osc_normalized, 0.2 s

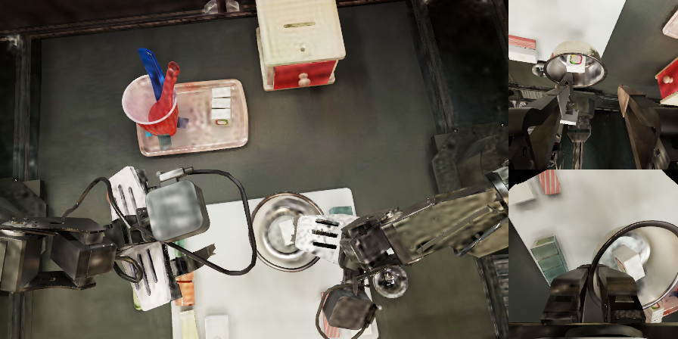R -82 -117 106, 7 23 -97, 25 94 24, 6. L -56 57 225, 12 -60 -79, 97 22 -2, 48. Camera -112 -12 714, 25 -2 -97, -11 -99 -1

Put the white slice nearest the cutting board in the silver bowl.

[-0.171, 0.105, -0.122, 0.000, 0.000, 0.000, 1.00, 0.002, -0.001, 0.001, 0.000, 0.000, 0.000, -0.72]
